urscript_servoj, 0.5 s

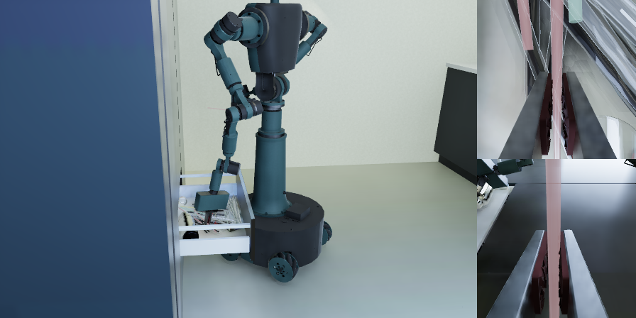R joints 123 -125 131 52 32 -109 -22, 305 1 418, -28 96 0, -1 0 100, 5. L joints -52 -80 115 -63 45 29 -45, 97 470 27, 14 17 -98, -35 -91 -21, 5. Base. Camera -983 1768 943, 54 -77 -34, -82 -57 0
servoj([2.1549, -2.1783, 2.2935, 0.9080, 0.5604, -1.9103, -0.3809]) # right
rq_move(240) # right
servoj([-0.9077, -1.3985, 2.0130, -1.1005, 0.7888, 0.5088, -0.7823]) # left
rq_move(241) # left
set_base([0.000, 0.000, 0.0000])

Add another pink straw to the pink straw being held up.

rq_move(246) # right
servoj([-0.8634, -1.2750, 2.1520, -1.4203, 0.4157, 0.9439, -0.5330]) # left
rq_move(247) # left
set_base([0.000, 0.000, -0.0030])
